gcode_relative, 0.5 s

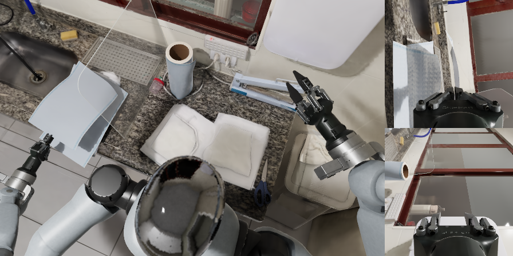R 396 -124 504, 63 77 0, 0 0 100, 50. L 117 614 114, 99 10 -10, 11 -12 99, 4. Camera -45 -36 1076, 36 15 -92, 38 -92 0

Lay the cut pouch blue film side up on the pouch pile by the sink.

T1 G91 G1 X0.0 Y0.0 Z0.0 A0.0 B0.0 C0.0 S50.6
T2 G91 G1 X-1.8 Y-5.4 Z-17.2 A-2.7 B0.7 C0.6 S0.0
